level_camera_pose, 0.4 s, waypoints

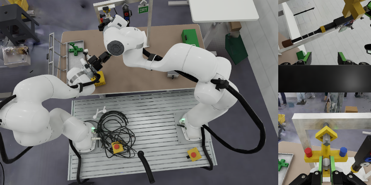R -177 714 696, -22 45 87, 97 0 25, 16. L -185 888 618, 75 -20 63, 9 -92 -39, 60. Camera 1127, -1 94 34, 100 1 0
R456678424478545587597500525016 L454722404575480563509408461060

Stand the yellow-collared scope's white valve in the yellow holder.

R456681424478545587597500525000 L454722405574479563535431436061
